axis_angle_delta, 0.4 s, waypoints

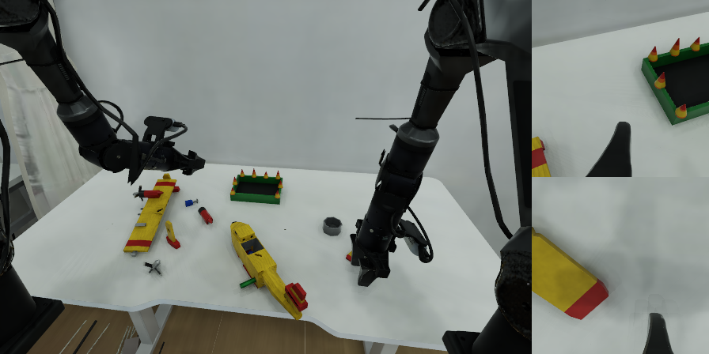R 235 -214 39, -6 11 -99, -100 -8 5, 48. L 413 201 184, 81 -33 -49, -36 -93 4, 75. Camera -175 -57 511, 85 9 -52, 11 -99 0

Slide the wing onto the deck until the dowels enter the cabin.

right position: -2.8 3.9 2.0; rotation: 0.21 0.53 -0.82 29.2; gripper: 4.6
left position: -4.9 6.1 -4.1; rotation: 0.02 0.68 0.73 15.9; gripper: 7.6
